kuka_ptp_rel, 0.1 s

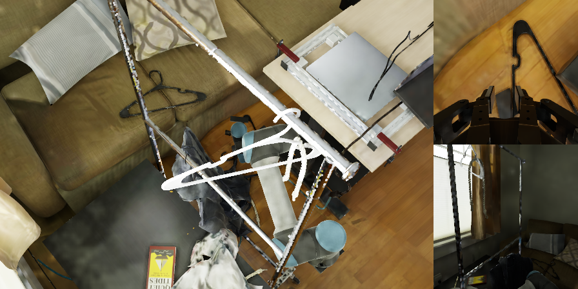R joints -204 -9 77 -179 -97 20, 730 -212 -312, 28 -27 -92, -71 -70 -2, 29. Camera -101 641 1963, 34 -29 -90, -65 -76 0

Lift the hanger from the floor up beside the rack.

PTP_REL {A1 0.01, A2 -0.01, A3 -0.02, A4 0.05, A5 0.00, A6 -0.04}
GRIP(29.5)
